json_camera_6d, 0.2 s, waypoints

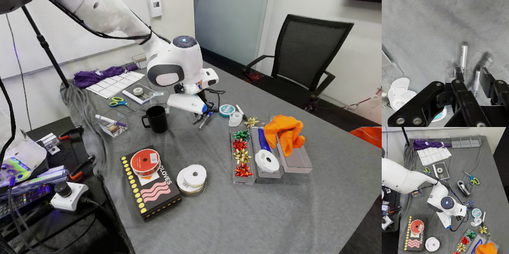R 39 -52 828, 17 57 80, -87 -29 39, 29. Camera 607, -6 -73 -68
{"arm": {"position": [0.039, -0.052, 0.828], "rotation": [-0.460, 0.768, -0.446, -0.872, -0.295, 0.392], "gripper": 0.029}}

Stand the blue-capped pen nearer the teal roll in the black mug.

{"arm": {"position": [0.039, -0.051, 0.829], "rotation": [-0.454, 0.770, -0.448, -0.875, -0.290, 0.388], "gripper": 0.030}}
